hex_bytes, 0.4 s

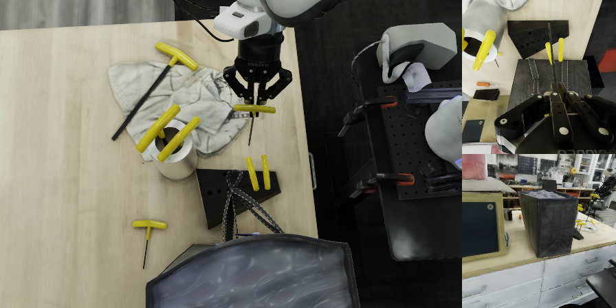R 44 854 346, -5 80 -60, 100 1 -7, 6. Camera 1131, 0 96 29, 100 0 0

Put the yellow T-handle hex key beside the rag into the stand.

593622A157F18117FBFF4
